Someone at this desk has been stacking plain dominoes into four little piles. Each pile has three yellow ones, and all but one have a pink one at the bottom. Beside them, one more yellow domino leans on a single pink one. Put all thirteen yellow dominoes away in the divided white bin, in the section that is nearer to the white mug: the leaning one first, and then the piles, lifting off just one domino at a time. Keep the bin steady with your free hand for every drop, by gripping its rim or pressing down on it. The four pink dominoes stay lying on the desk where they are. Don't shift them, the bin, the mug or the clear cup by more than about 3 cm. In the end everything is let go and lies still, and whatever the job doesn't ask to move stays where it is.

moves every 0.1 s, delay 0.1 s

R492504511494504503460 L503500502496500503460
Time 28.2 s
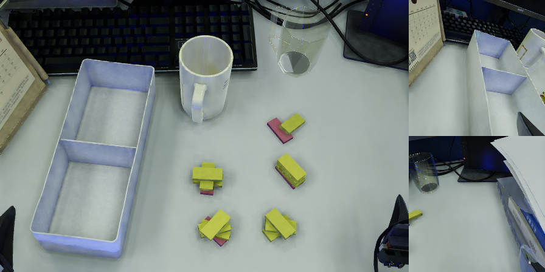C559 R580647314506523597599507492089 L437649311530524592591464479089

R483508521487507506460 L507500503492500506460
R482503527487512506460 L508496505492500508470
R485498530490514507479 L506494506492499509489
R484501529489514508491 L506495506492499509500
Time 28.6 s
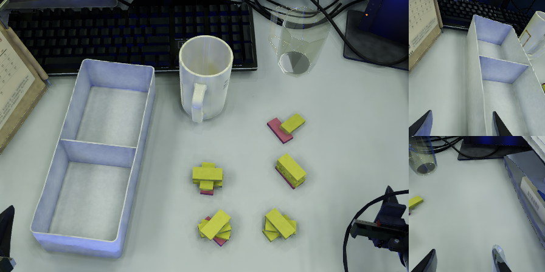C559 R572652320510543590598509484040 L441651312530536588593468482047

R482503529487513509500 L506496506491499509500
R481506527486513509500 L506499505490499509500
R481510525485512508500 L506499505490499508500
R481511524484512507500 L506499505490499508500
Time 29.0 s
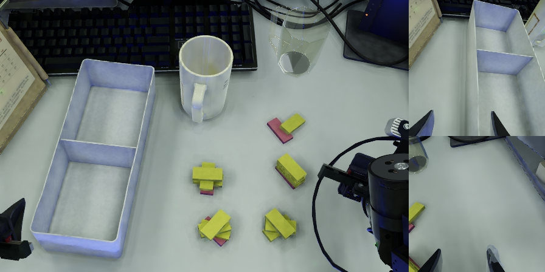C559 R565654331518560578594514468035 L444650313526550582596477484046

R481511524483512507500 L506499505490499508500
R481511523483512507500 L506499504490499508500
R480513521482511508500 L506501504490499508500
R479514520482511508500 L506501504490499508500
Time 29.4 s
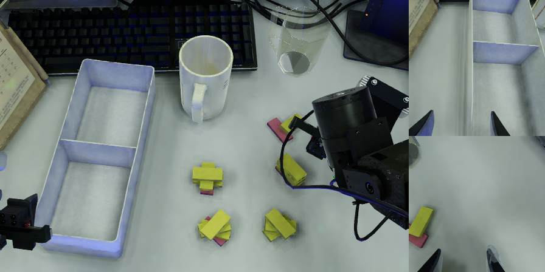C559 R557657342522576561587514452035 L447650315520564574598485486046

R480514520482511507500 L506502504489499508500
R489509509488507504500 L502501502493499505500
R491509507489506504500 L501502501494499505500
R490508510489506504500 L502503501494499506500
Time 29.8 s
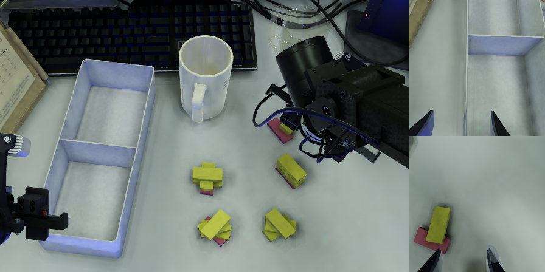C559 R549661350521587544580511441035 L450651316515573566599492487046

R488509512489507504500 L502502502494499506500
R494505503492505502500 L500502501496498504500
R496505501493504502500 L499502501497498503500
R496506502493503502500 L499502500497499503500
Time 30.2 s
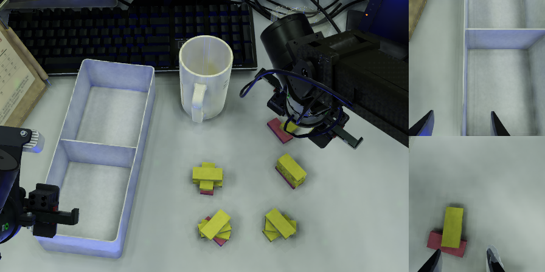C559 R545664354519592533575508435035 L451652317511578561599497487046

R496507503493503502500 L498501500497499503500
R497506501494503501500 L498501500497499502500
R497504501495503501500 L498502501498499502500
R498504501495503501500 L499502500498499502500
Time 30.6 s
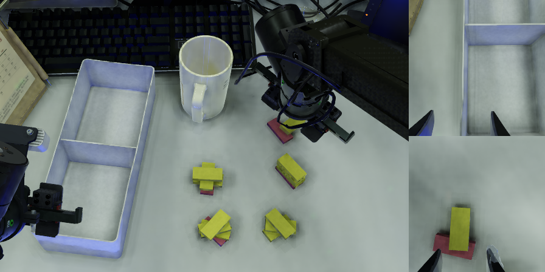C559 R543666357518595527573505432035 L451653317509581558599499487046

R498504501495503501500 L499501500498499502500
R499504500495502500500 L499500501498499502500
R499502498497501500500 L498500501
R501500496 L498499500
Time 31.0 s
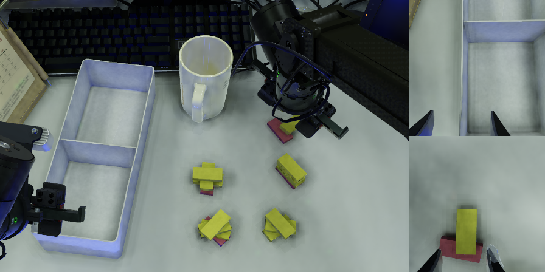C559 R542668358517596522571504430035 L451654317507582556599500487046

R501499497 L498499500
R501499497 L498499500
R501498497 L498499500
R501498498 L498499500
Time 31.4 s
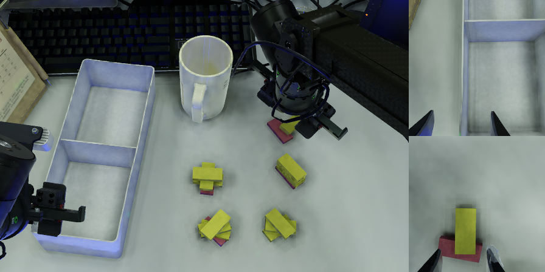C559 R542668358517596521571503429035 L451654317507583556599501487046

R501498499
hold
hold
hold
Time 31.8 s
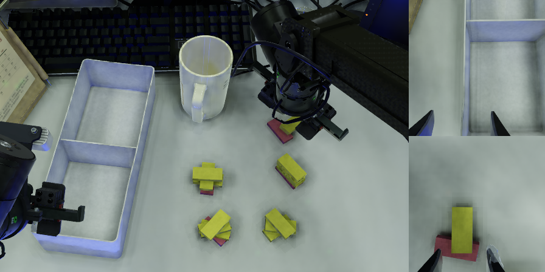C559 R542668357518596520571502429035 L451654317506583556599501487046

R500505502 L500509500
R501510504 L499517501
R501513505 L499520501
R501514503 L501517501
R501513502 L502513501
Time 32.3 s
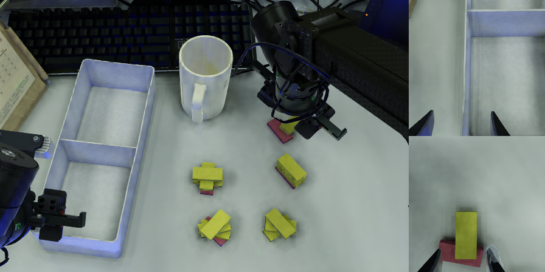C559 R542670359517596521570503429035 L450659317506583556599501488046

R501511502 L501511501
R501511501 L501510501
R501510501499500500500 L501509500
R500509501 L501509500
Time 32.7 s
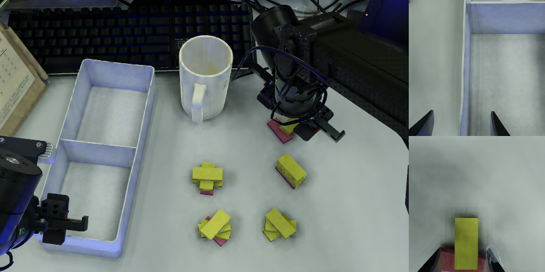C559 R543672359517596522570503429035 L450662317506582556599501489046

R500509500 L501509500
R500508500 L501508500
R500507500 L502505500
R500506500 L502503499
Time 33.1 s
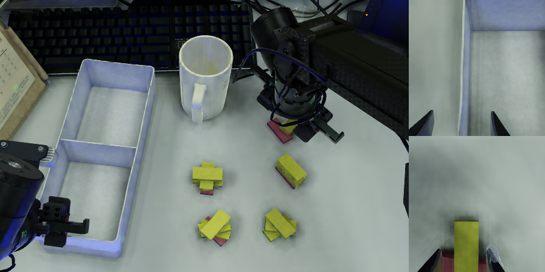C559 R543673360517596522570503429035 L450664317506582556599501489046

R500506499 L501502499
R499505499 L501502499
R499505499 L501502499
R500504499 L501502499
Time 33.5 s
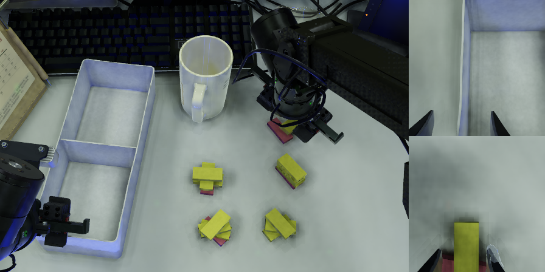C559 R543674360517596521570503429035 L450665317506582556599501489046

R500502500 L501502499
hold
hold
hold
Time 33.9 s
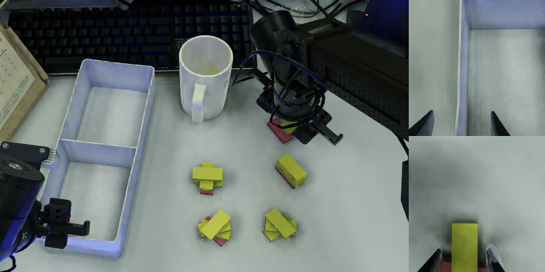C559 R543675359517596521570503429035 L451665317506582556599501488046

hold
R500500500500500500474 L500500500500500500460
R500500500500500500474 L500500500500500500460
R500500500500500500486 L500500500500500500469
R500500500500500500491 L500500500500500500489
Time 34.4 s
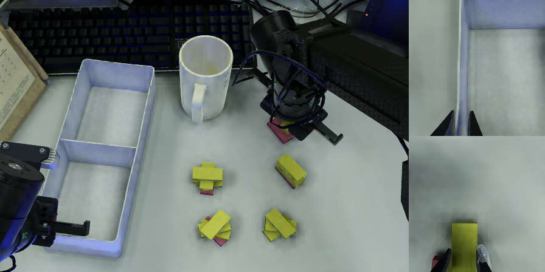C559 R543675359517596521570503429019 L451665317506582556599501488007

R500500500500500500491
R500500500500500500491
hold
R499485500501492499490
R498470501502484498490
R496458501504480498490
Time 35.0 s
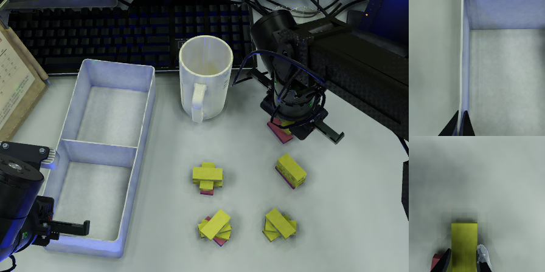C559 R543673359517596521574502433019 L451665317506582556599501488002

R493456501504479499490
R495473499502486499490
R491475499502485499490
R488470499502482498490
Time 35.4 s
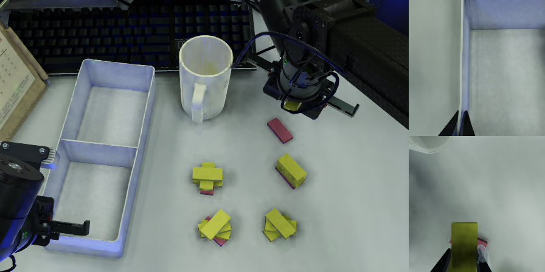C559 R541660360512595529587504450019 L451665317506582556599501488002

R489473500503486499490
R486473500503485499490
R481473499502483499490
R484479499502487499490
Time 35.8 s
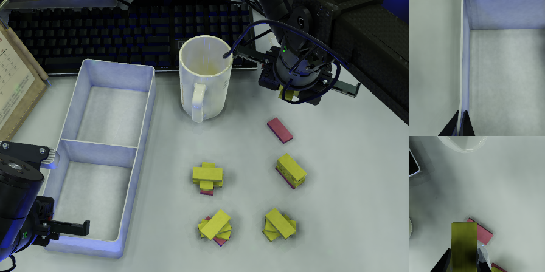C559 R537651361507594533595504468019 L451665317506582556599501488002

R480480498503486499490
R475479499503483499490
R480483500503486500490
R476487500502485499490
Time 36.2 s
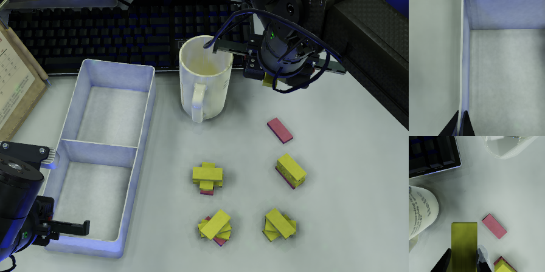C559 R528643361501593538599504486019 L451665317506582556599501488002

R471488500502483498490
R477491500502487499490
R473495498502486499490
R469495500503483499490
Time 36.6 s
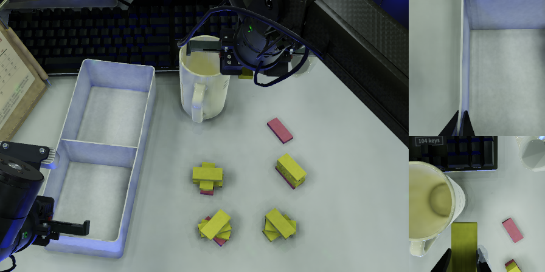C559 R519640361495592540600503505019 L451665317506582556599501488002

R475495501502487499490
R472496500502485500490
R468498500503483499490
R476500500502487499490
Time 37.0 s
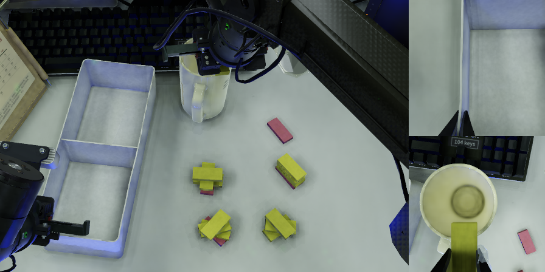C559 R510639362489591541597502523019 L451665317506582556599501488002

R470500500503485500490
R466500502504483500490
R475500502503487500490
R471502500503486500490
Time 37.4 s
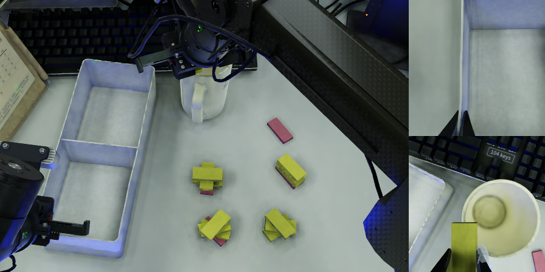C559 R499640362483590541591499541019 L451665317506582556599501488002

R467503501503483499490
R475503501503487499490
R473507498502485499490
R469507500503483500490
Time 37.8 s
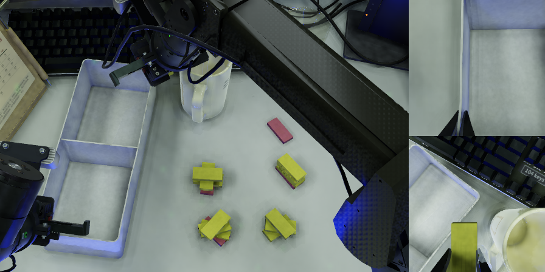C559 R489641362477589539583497556019 L451665317506582556599501488002

R476506501502487500490
R474510498502485500490
R471513500504482500490
R477511500503486500490
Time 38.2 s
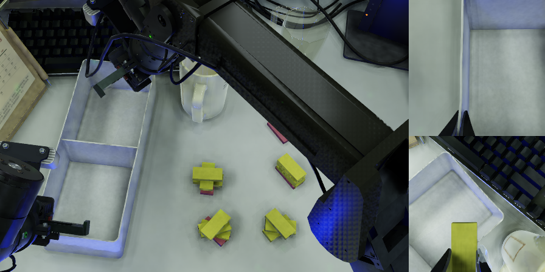C559 R480645363471588537571494570019 L451665317506582556599501488002

R477515499503485500490
R475518501504483500490
R480514501503487501490
R484518498502486501490
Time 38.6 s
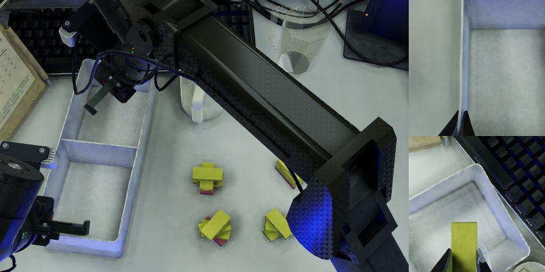C559 R473653363466588533557491582019 L451665317506582556599501488002

R487516500503486501490
R487517501503486501490
R491510501502491501490
R494510500502492501490
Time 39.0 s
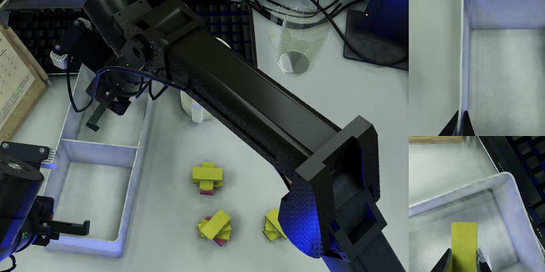C559 R469660362461587529543489589019 L451665317506582556599501488002

R496510500502493501490
R496509500502493501490
R495503501502494502490
R495502501502494502490
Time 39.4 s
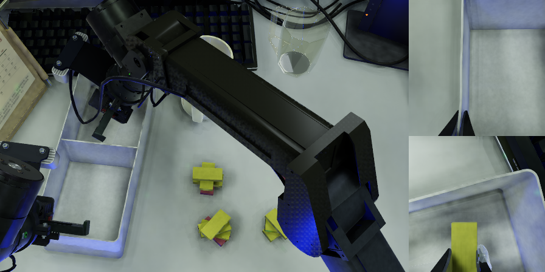C559 R468665362460588527536488593019 L451665317506582556599501488002

R496504501501495502490
R497506500500495502490
R496507499500495501490
R496505499501496501490
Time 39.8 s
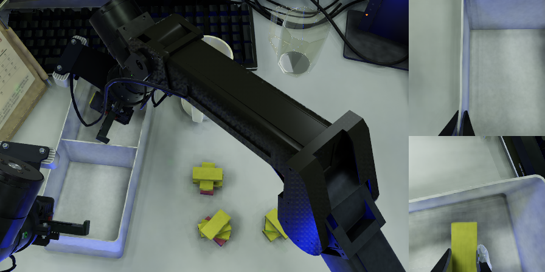C559 R468667363458587526531487594019 L451665317506582556599501488002

R497502499
R496498500
R496495500
R496494500
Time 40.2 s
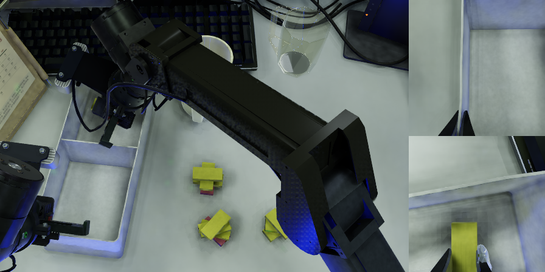C559 R468669362458587525528487595019 L451665317506582556599501488002

R496495500
R497495500
R498496500
R499497500
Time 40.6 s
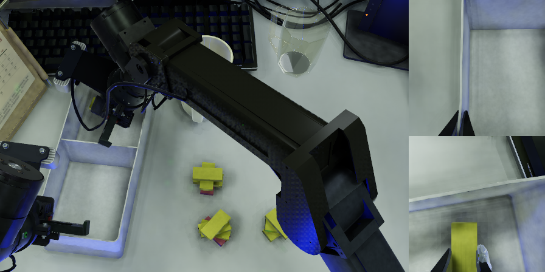C559 R467669362457587525528487595019 L451665317506582556599501488002

R499498500
R500498499
hold
hold
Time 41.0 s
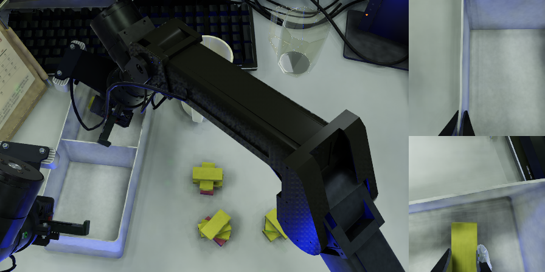C559 R467668362456586525528487595019 L451665317506582556599501488002

hold
hold
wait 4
R500499501500500500516
R500499501500500500516
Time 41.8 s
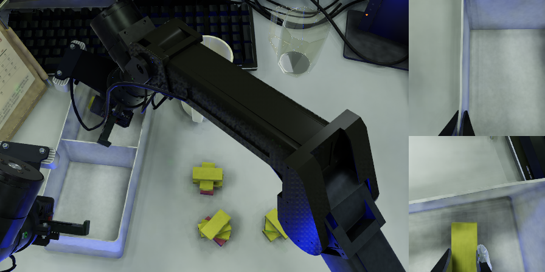C559 R467668362456587525528487595021 L451665317506582556599501488002

R506481496498498499512
R513465491496495497500
R523466485496494497500
R530478481496495497500
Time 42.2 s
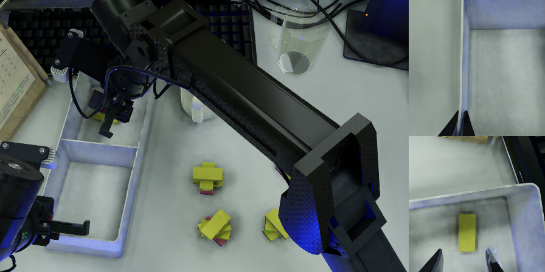C559 R469659360456587522524488596034 L451665317506582556599501488002

R531487481496496496500
R531491481497496497500
R532493479497495497500
R530494480497495498500
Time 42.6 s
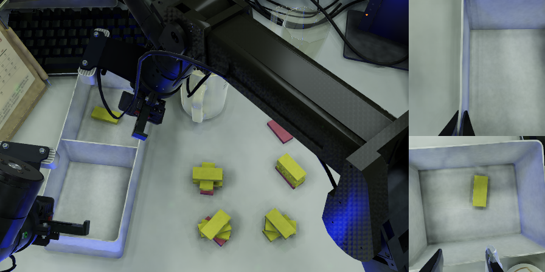C559 R481653353459590515519492598034 L451665317506582556599501488002

R531497481497495498500
R532500480497495498500
R532501481497495498500
R531504481497495498500
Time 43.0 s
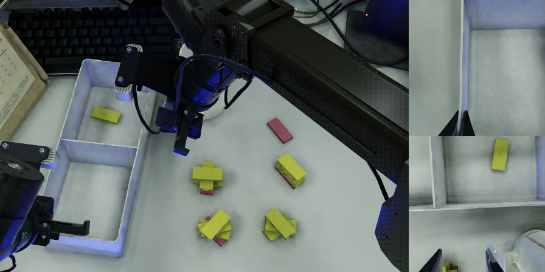C559 R494652345461591509513496599034 L451665317506582556599501488002

R530508481497495498500
R527510482497495498500
R518507488498496499500
R511510492499497499500
